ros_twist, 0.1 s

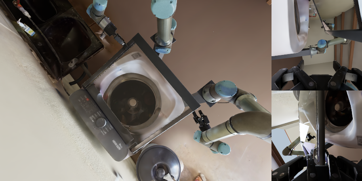R 361 -343 841, -16 91 -37, -34 -40 -85, 35. L 213 319 666, -21 -98 5, -11 7 99, 88. Camera 607 87 1806, -11 -14 -98, -79 61 0

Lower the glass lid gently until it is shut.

right_twist: {linear: {x: -0.032, y: 0.005, z: -0.055}, angular: {x: -0.01, y: -0.16, z: 0.00}}
right_gripper: {position: 0.035}
left_twist: {linear: {x: 0.000, y: 0.000, z: 0.000}, angular: {x: 0.00, y: 0.00, z: 0.00}}
left_gripper: {position: 0.088}
